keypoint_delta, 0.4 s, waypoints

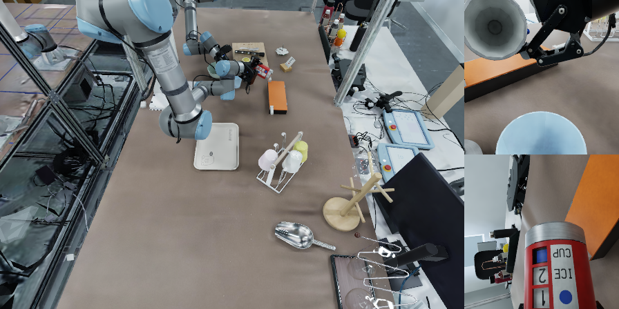R 158 847 1220, 67 43 61, -37 90 -22, 68. L 27 934 1253, 61 52 -60, -70 0 -72, 74. Camera 1000, 0 81 58, 100 0 0

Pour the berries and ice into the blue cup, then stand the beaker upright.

R502501497485535490514463509 L500500500527500527473500471
